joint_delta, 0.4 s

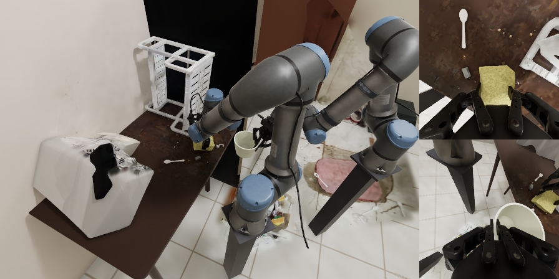R joints -24 -115 -125 0 109 -51, 278 163 57, -11 57 -82, 86 46 21, 9. L joints -74 -99 -135 -31 99 -58, 430 380 29, 5 17 -98, 96 -29 0, 61. Camera -300 661 905, 62 -27 -73, -39 -92 1

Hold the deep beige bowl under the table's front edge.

R499303517678527472491 L500500500500500500460
